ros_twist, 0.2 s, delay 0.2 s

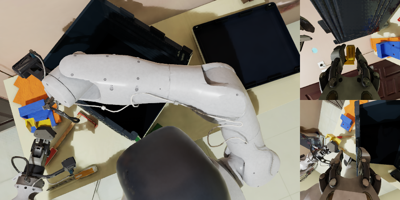R 441 141 423, 28 35 -90, 37 -90 -24, 43. L 391 253 302, 75 -61 -26, -9 29 -95, 27. Camera 169 -7 1166, 16 -10 -98, -51 -86 0

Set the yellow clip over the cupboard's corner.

right_twist: {linear: {x: -0.019, y: 0.063, z: 0.063}, angular: {x: 0.69, y: 0.51, z: -0.44}}
right_gripper: {position: 0.044}
left_twist: {linear: {x: 0.046, y: -0.032, z: 0.099}, angular: {x: 0.51, y: -0.97, z: -0.33}}
left_gripper: {position: 0.000}
